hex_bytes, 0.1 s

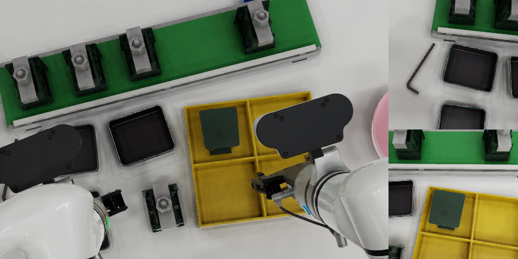R 121 819 146, -10 95 30, 94 0 33, 61. L -132 831 100, -8 97 21, 93 0 37, 24. Camera 950, 0 97 24, 100 0 0

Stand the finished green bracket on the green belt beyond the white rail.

7E674F8117ED7FD82A0018227998097E18038959CE
